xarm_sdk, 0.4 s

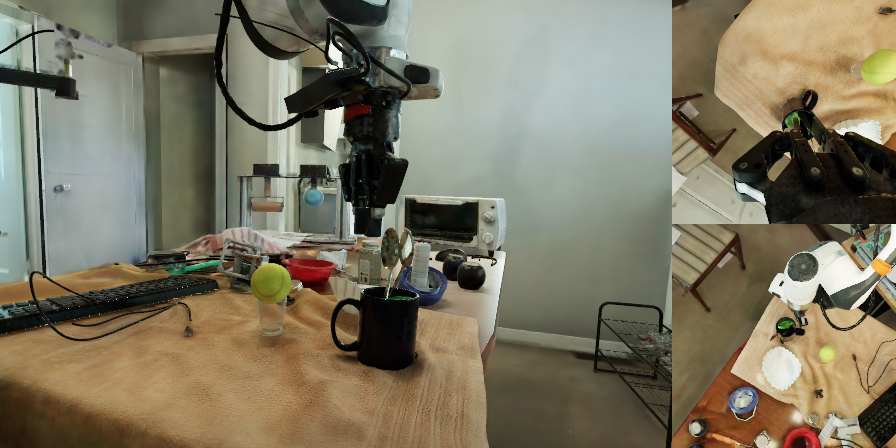R 558 -20 194, -4 -4 -100, 26 96 -5, 25. Camera 168 -389 252, 67 74 -10, 74 -67 4
arm.set_servo_cartesian([557.8, -19.9, 193.7, -177.1, -1.4, 164.9])
arm.set_gripper_position(239)

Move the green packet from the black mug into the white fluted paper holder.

arm.set_servo_cartesian([589.7, -28.6, 188.3, -176.2, -0.4, 161.8])
arm.set_gripper_position(245)
